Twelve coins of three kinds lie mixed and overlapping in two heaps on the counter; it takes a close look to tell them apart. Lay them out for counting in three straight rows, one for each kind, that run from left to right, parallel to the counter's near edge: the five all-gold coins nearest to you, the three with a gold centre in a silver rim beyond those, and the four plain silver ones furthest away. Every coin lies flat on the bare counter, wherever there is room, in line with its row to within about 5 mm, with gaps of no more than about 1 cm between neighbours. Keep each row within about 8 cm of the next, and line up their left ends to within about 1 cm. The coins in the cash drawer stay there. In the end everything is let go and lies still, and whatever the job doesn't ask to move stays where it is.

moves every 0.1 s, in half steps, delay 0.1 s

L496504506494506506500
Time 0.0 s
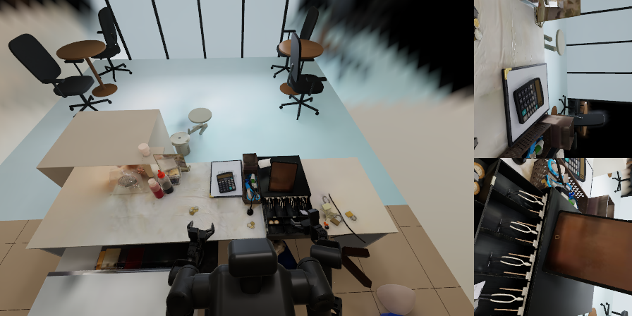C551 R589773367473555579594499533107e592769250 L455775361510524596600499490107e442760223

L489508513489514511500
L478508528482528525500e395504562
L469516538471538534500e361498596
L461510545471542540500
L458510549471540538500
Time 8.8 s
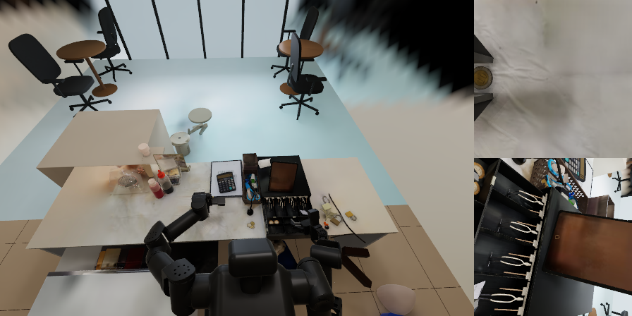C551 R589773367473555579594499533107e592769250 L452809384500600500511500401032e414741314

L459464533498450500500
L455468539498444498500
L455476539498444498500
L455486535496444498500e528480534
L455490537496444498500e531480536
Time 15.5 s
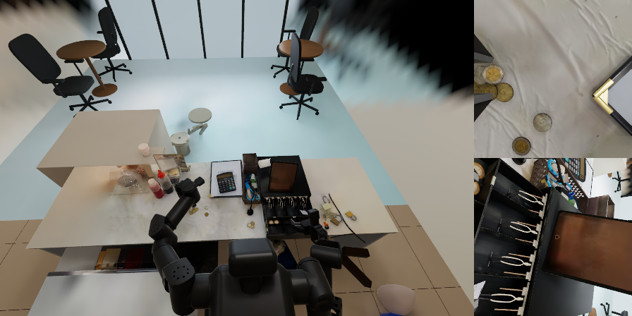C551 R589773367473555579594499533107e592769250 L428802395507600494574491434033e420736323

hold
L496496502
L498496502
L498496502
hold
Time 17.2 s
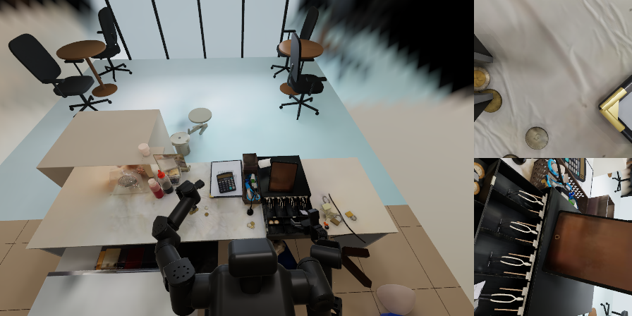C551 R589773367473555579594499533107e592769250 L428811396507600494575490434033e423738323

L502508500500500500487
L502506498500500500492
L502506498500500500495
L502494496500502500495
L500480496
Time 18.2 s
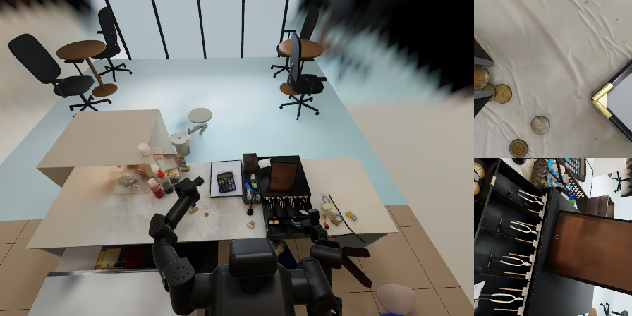C551 R589773367473555579594499533107e592769250 L428803396508600494575490434025e420735323

hold
L512504495500510502500
L527504490502518502500
L556508480504538502500
L574512473506552502500
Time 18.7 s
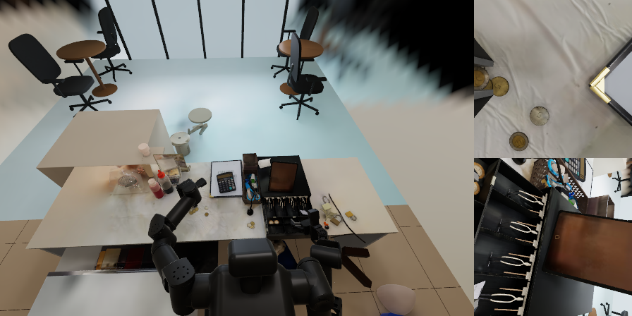C551 R589773367473555579594499533107e592769250 L433803394506600495568492427025e419736322

L587516468506558502500
L584516470506558504500
L582518470506558504500
L582520470508558503500
L562518476506542502500
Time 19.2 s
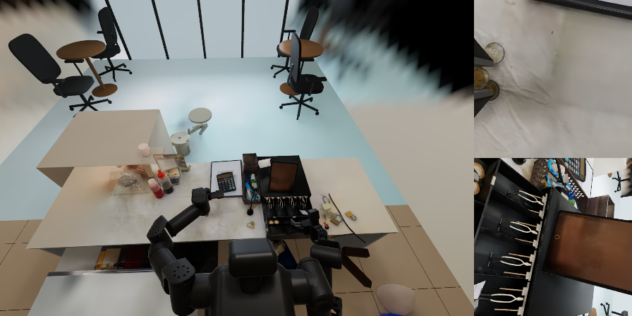C551 R589773367473555579594499533107e592769250 L454806387501600499523498403025e416739318

L541518483502526502500
L521518493502514500500
L510520499
L502514500500500500514
L502506500500500500507
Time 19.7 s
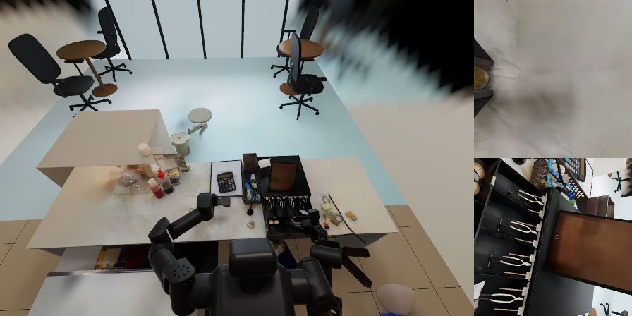C551 R589773367473555579594499533107e592769250 L461810384500600500506500400026e417740317

L504502500
L502502500
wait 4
L502490502
L502478502
L480472505500504500500
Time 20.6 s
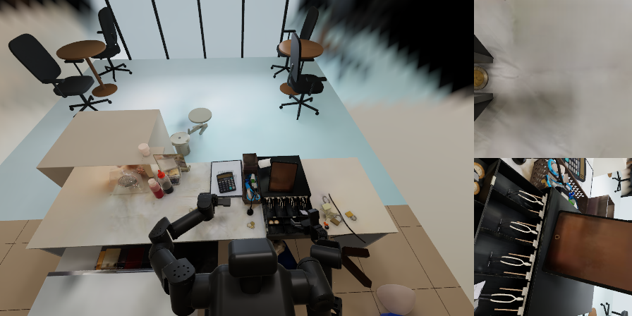C551 R589773367473555579594499533107e592769250 L461810384500600500506500400032e416740317

L455472509500508500500
L410468517498514502500
L382462525498520502500
L359470530498520502500
L362482528498522500500
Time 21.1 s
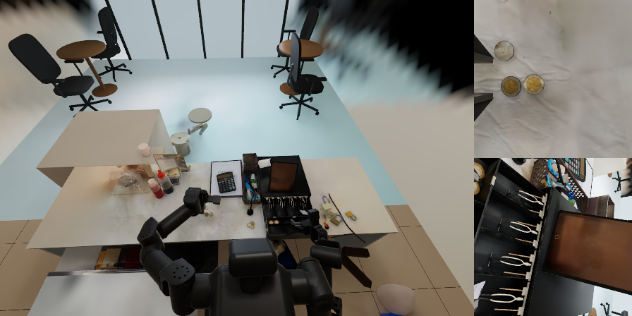C551 R589773367473555579594499533107e592769250 L443803388500600499491499400032e408733314

L394490520500514500500
L427494515500506502500
L469496508
L488498505
hold
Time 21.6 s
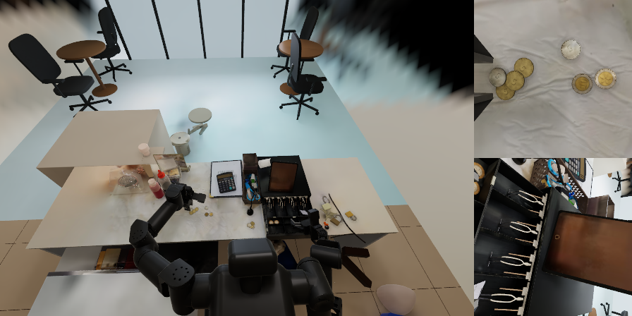C551 R589773367473555579594499533107e592769250 L425801391500600498481498402032e403728312

hold
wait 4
L500522500502500498500
L500546500506500498500
L498548494
L498536494
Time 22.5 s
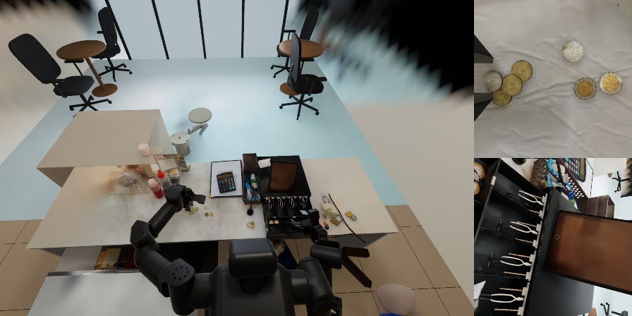C551 R589773367473555579594499533107e592769250 L424806392500600501481501402032e404730312

L498522498
L500516498
L500512498
L500510498
L498508500500500500488
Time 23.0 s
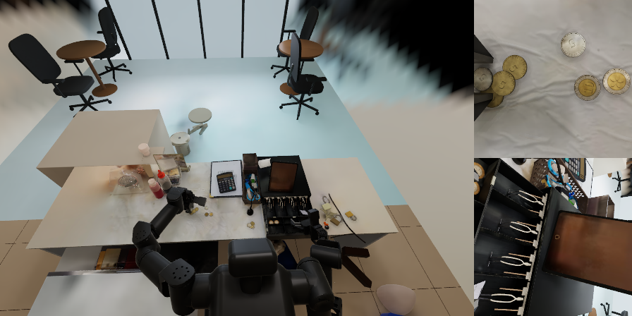C551 R589773367473555579594499533107e592769250 L424811392500600501481501402032e405731312

L498506500500500500488
L498506498500500500491
L500506496
L500492496
L500480496
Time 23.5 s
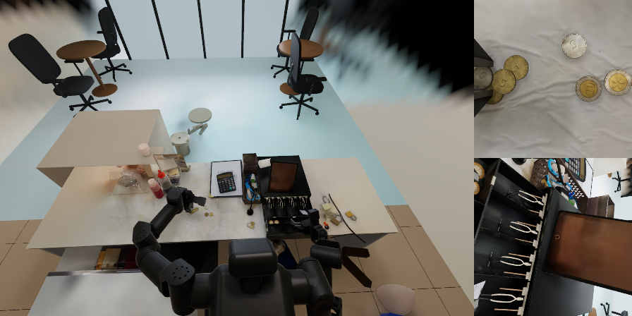C551 R589773367473555579594499533107e592769250 L424811392501600501480501402024e405731312

L498460498500500502506
L496446502
L498464504
L498486502
hold
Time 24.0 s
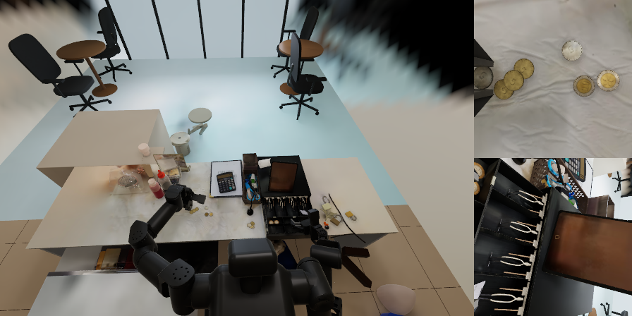C551 R589773367473555579594499533107e592769250 L425803392500600501480501402024e403729311

hold
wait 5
L518502503500496500500
L536504505500492500500
L581512510500486498500
L611516512498478498500
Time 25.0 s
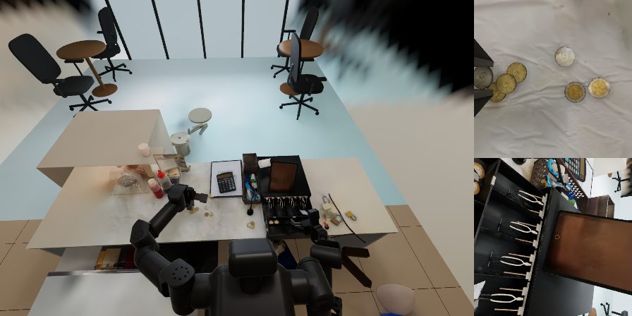C551 R589773367473555579594499533107e592769250 L429803393500600501486501401024e405730313

L629520514498478498500
L625520513500478500500
L594522509500486500500
L564522505500492500500
L524522504500494500500
